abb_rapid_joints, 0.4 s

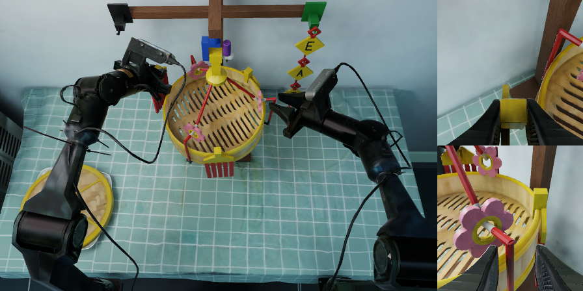R joints -4 92 -63 87 51 -108, 417 -144 281, 59 75 -30, 78 -62 0, 27. L joints -10 102 -100 -21 43 29, 495 147 301, 69 -33 -64, -48 -88 -6, 17. Camera 0 -10 949, 41 1 -91, 0 -100 -1
T_ROB_R: MoveAbsJ [-4.4,91.6,-63.2,86.9,50.6,-107.9], vmax, fine, tool0;
T_ROB_R: g_MoveTo 27.4;
T_ROB_L: MoveAbsJ [-9.7,102.0,-99.6,-21.2,43.3,28.6], vmax, fine, tool0;
T_ROB_L: g_MoveTo 17.3;

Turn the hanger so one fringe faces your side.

T_ROB_R: MoveAbsJ [-12.1,85.6,-60.0,81.1,58.8,-104.5], vmax, fine, tool0;
T_ROB_R: g_MoveTo 27.6;
T_ROB_L: g_MoveTo 1.8;
